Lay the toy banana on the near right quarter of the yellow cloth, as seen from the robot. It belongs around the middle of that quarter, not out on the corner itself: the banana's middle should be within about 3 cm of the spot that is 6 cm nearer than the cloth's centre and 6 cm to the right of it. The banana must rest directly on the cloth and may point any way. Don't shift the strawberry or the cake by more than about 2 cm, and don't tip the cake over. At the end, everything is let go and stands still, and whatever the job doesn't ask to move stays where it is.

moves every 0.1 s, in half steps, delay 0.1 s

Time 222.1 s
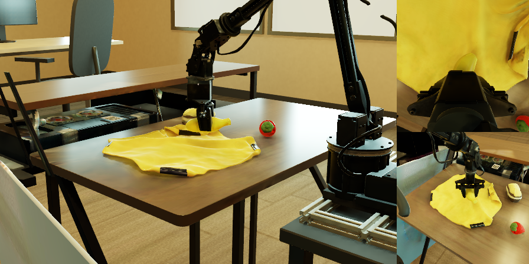C515 R510562493500600501485501401030

R536548507
R518544507
R507532507
R509526502
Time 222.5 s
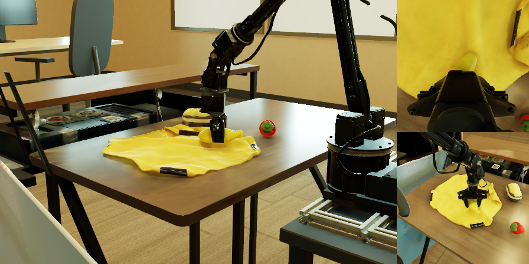C515 R513568493499600503485503401030

R505514505
R505510505
R505506505
R505506505
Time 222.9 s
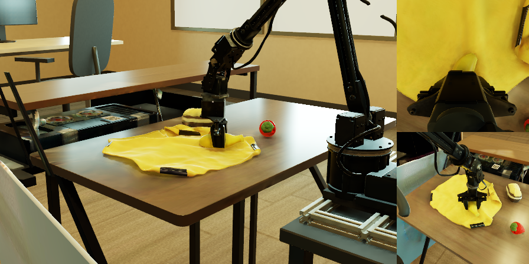C515 R513569493499600503485502401030

R505506505
R505506505
R505504503
R503502504
hold
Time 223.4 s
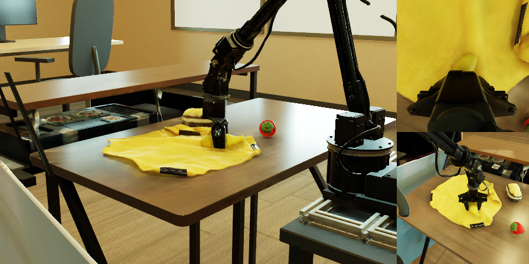C515 R514570494499600503484503401030

hold
hold
R500500500500500500523
R498500500500500500523
R500500500500500500517
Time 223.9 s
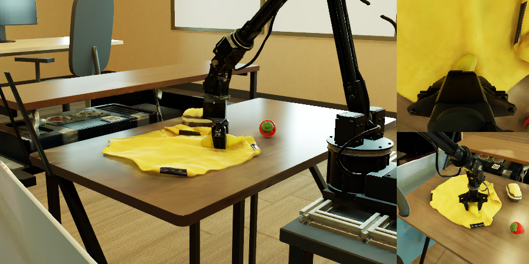C515 R514570494499600503484503401049

hold
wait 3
R498482500
R500464500
R498434502
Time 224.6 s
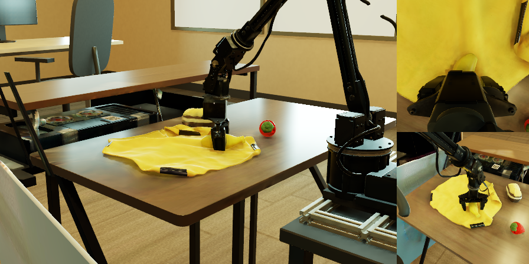C515 R515570493501600501483501401050

R498408500
R495408505505500503500
R495424505
R496456503
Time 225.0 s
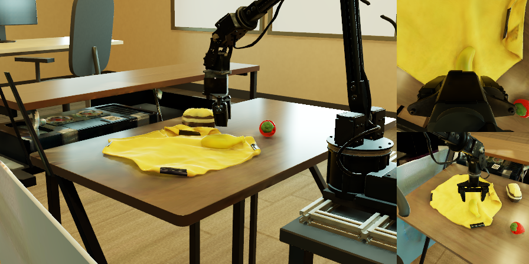C515 R515555493501600501483501401050

R499480504
R500492502
R500494500
R500494500
R502494500
R500494500
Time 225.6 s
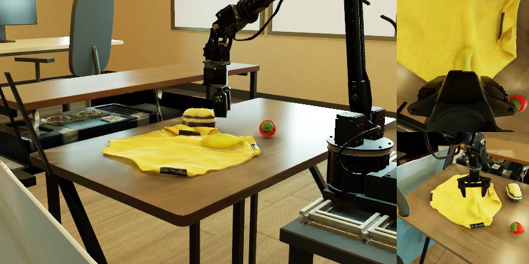C515 R515553493500600501483501401050

R500494500
hold
hold
hold
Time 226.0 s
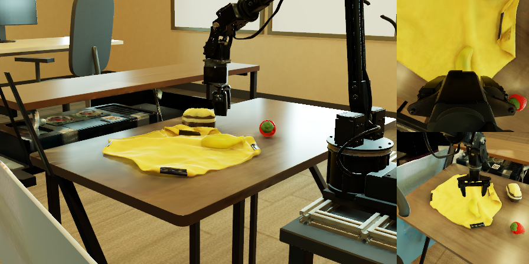C515 R514552493500600502483502401050

hold
hold
hold
hold
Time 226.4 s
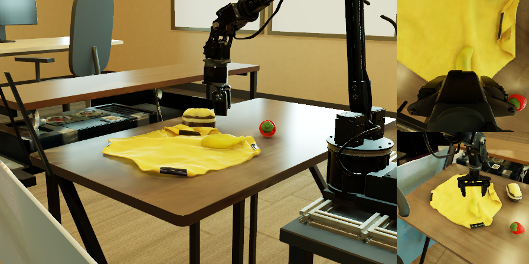C515 R515552493500600502483502401050

hold
hold
hold
hold
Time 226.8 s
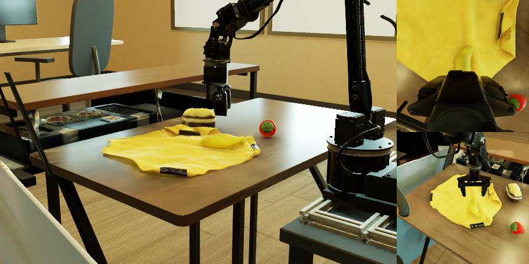C515 R515552493500600502483502401050

hold
hold
hold
hold
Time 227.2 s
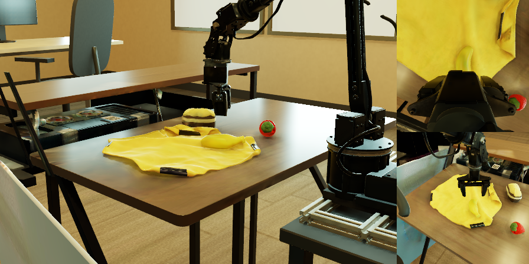C515 R515552493500600502483502401050

done
